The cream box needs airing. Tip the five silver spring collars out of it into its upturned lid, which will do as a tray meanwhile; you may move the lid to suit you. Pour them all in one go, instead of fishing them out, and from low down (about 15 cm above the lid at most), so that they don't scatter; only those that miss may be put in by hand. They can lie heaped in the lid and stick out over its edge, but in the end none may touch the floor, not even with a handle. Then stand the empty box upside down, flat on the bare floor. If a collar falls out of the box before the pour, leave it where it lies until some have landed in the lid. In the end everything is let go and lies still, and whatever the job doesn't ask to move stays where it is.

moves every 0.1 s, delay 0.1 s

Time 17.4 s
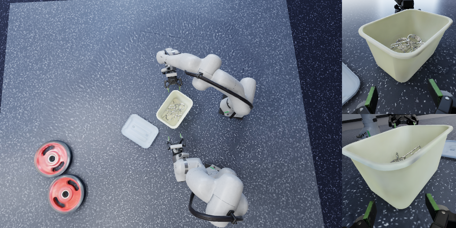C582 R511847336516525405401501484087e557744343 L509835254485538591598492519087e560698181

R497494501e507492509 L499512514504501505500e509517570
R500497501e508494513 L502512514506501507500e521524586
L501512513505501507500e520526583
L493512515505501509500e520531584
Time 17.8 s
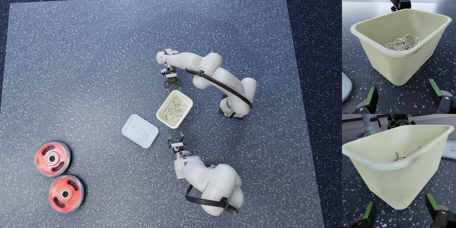C582 R510846337515526405401500484087e558744345 L512840258486535592598490519087e559704195

R499499498 L490507517505502510500e522531573
Re506497511 L492506515504502507500e518529557
R500500503e509497515 L496508509502501503500
R500499502 L497504505502500501500
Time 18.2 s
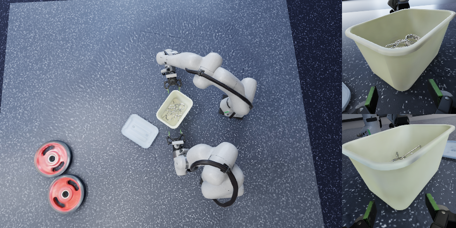C582 R510846337516526405401500484087e558744345 L509844263484530594599499517087e564713217

L498502506e507513518
R499501495 L500505507502500501500e512519526
Re506498510 L502507508502501502500
R501499504e510498516 L501505507
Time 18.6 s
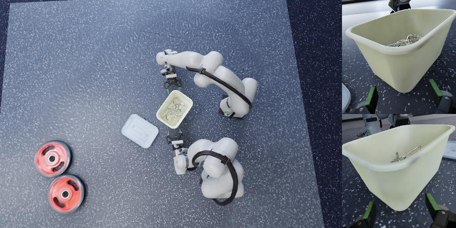C582 R510846337516526405401500484087e560743348 L509846265484527595599501517087e566718224

R501498503 L497501502e504509510
Le506506507
R499501495 L502501502
L502501501
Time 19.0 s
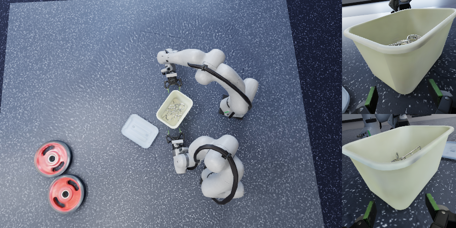C582 R510846336517526405402500483087e562742350 L508846266484527595599501516087e568721226

R501500504
R500499502
R499500497
hold
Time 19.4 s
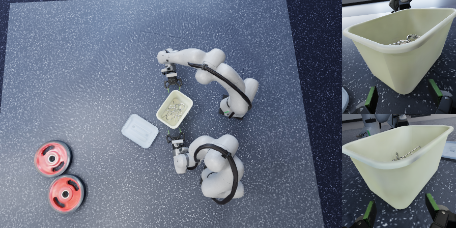C582 R510846336516526405401500484087e562742351 L508846265484526595599501517087e568721227

hold
R501500502
hold
hold
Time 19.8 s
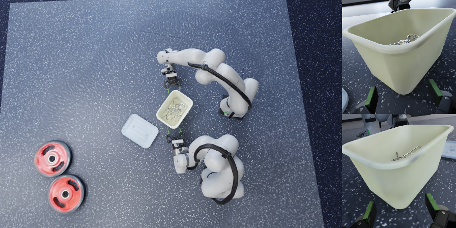C582 R510846337516526405401500484087e562742351 L508846265484526595599501516087e568721227

hold
hold
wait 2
R503499495 L501500505
R506499489 L503499510
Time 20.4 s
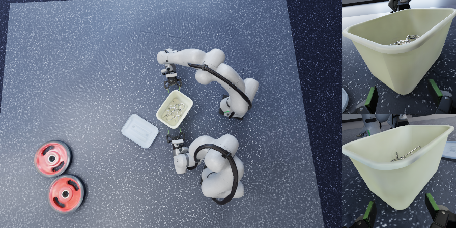C582 R510846336516526405401500484087e562741350 L509846266484526595599501516087e569721227

R506499482 L501499518e518504507
R504500478e507488499 L497500521e521507510
R502500481e508490503 L496502519
R502500487 L495503513
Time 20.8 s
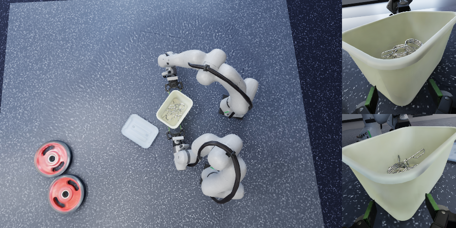C582 R512845328516526405401500483087e563738349 L509845274485526595599501516087e574722229

R502498494 L495500507
R501500493 L497500506e509505506
R500500493e505498506 L499501505e512506507
R499500494e506498509 L500502505
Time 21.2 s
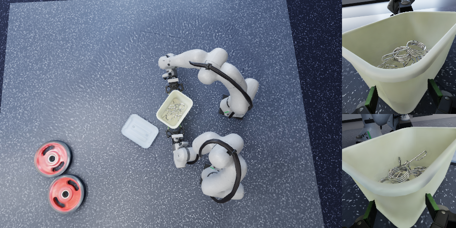C582 R513845326516526405401500483087e565736350 L508845276484526595599501516088e576723230

R500499496 L500501505
R500499494 L500500507
R500499492 L501500508
R499499491e504499504 L501500509e508503503
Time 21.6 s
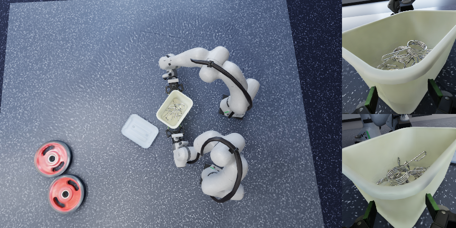C582 R513845326515527405401500484088e567735352 L507846277483527595599501517088e578724231

R499493491e507496506 L502493509e510498499
R499486491 L503486508
R499473488498500497500 L501473505502501498500
R498463484498501495500 L500464501503502496500
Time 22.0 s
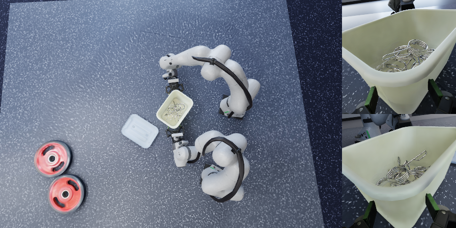C582 R513840325516527405401502484088e570731352 L507840276484527595598499517088e578721228

R498464474498504491500 L495466492505505492500
R499469467498506488500e513477490 L493472486506507489500
R497478462497507486500e510482490 L490482481507508487500e477508505
R496482462496508486500 L490486482506508487500e473512508
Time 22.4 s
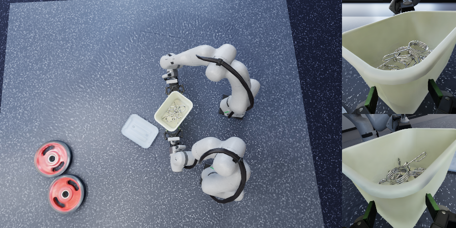C582 R513829315512522403402519492088e574723348 L504832267494523597598482510088e572718224

R497483463496508486500 L491488483505509486500
R497482462496508486500 L491486482505508486500
R495480461496508486500 L491485482506508486500
R495482461496509486500 L492487482505508485500
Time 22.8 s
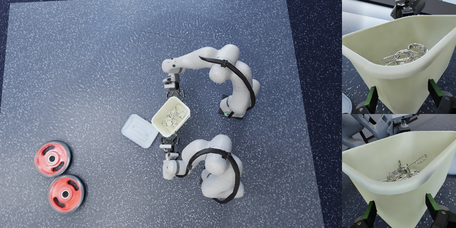C582 R512824304506517402407536501088e577718344 L499828258505518598594465502088e561722225

R495484462496509486500 L493489483504508485500e467511495
R495484462496509486500 L493488483504507485500e468508491
R494485462495509486500 L493489483504507485500
R494487461495509487500 L493490482503507485500
